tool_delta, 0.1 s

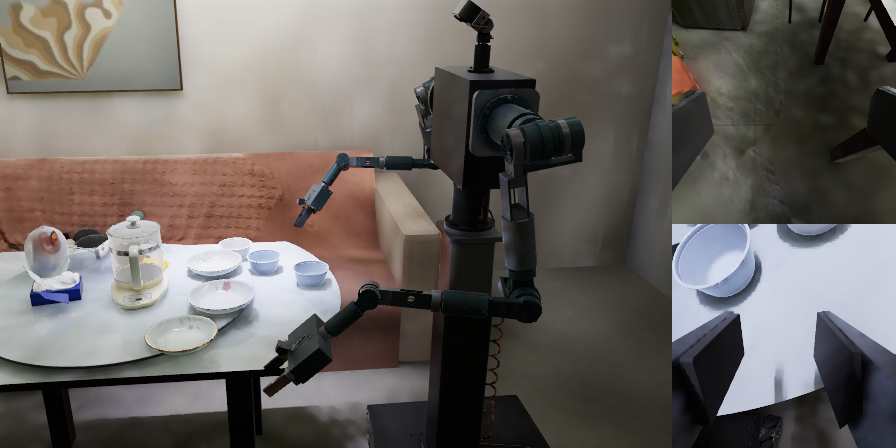R -134 766 2105, -56 74 -37, -27 25 93, 36. L -143 789 1171, -75 65 -7, -9 1 100, 80. Base. Head -10 55. Camera 852, 0 34 94, 100 0 0

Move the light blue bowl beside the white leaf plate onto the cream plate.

R500500500500500500501 L500500500500500500500 B509504500
